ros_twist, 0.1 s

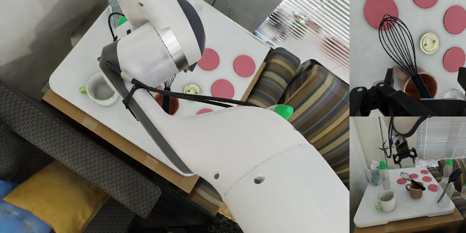R 724 121 201, 1 -31 -95, -51 -82 26, 88. Camera 456 216 852, 17 -15 -97, -2 -99 14

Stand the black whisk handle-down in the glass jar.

twist: {linear: {x: 0.057, y: -0.006, z: -0.035}, angular: {x: 0.43, y: 0.10, z: 0.56}}
gripper: {position: 0.088}
